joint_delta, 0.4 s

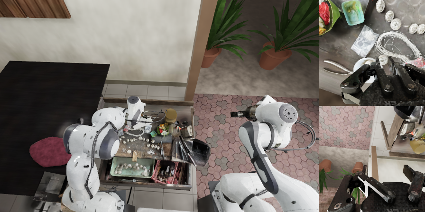R joints -5 -63 -6 -160 -1 126 -11, 349 -429 406, 49 1 -87, 0 100 1, 88. L joints -22 24 0 -125 0 149 -44, 520 160 46, 0 0 -100, -34 94 0, 27. Camera -85 38 1240, 54 -3 -84, -9 -100 -2

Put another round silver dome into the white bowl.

L505535501566494469495490
